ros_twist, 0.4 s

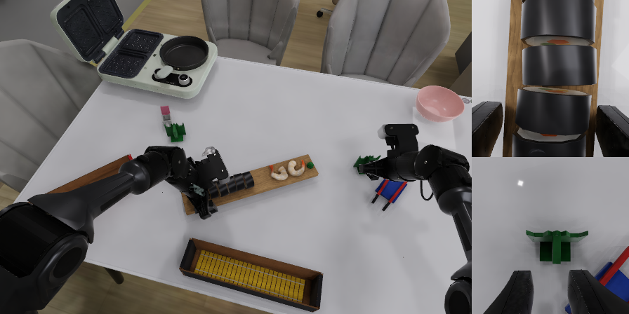R 554 -257 70, 49 15 -86, 27 -96 -1, 24. L 407 140 31, 19 -28 -94, -86 -51 -2, 64. Camera 105 -3 695, 54 12 -83, 22 -97 0

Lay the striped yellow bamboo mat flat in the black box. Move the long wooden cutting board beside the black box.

right_twist: {linear: {x: 0.002, y: 0.001, z: -0.001}, angular: {x: -0.01, y: -0.01, z: 0.00}}
right_gripper: {position: 0.024}
left_twist: {linear: {x: -0.032, y: -0.069, z: 0.001}, angular: {x: 0.00, y: -0.01, z: -0.51}}
left_gripper: {position: 0.023}
